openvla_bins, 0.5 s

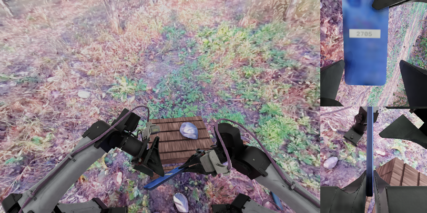R 82 229 501, -92 38 -7, -39 -88 26, 9. L -14 225 475, 83 54 15, 42 -42 -80, 87. Camera 823, -2 -69 -73

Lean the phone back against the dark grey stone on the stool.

138 110 126 108 145 136 0 106 119 94 176 82 114 255
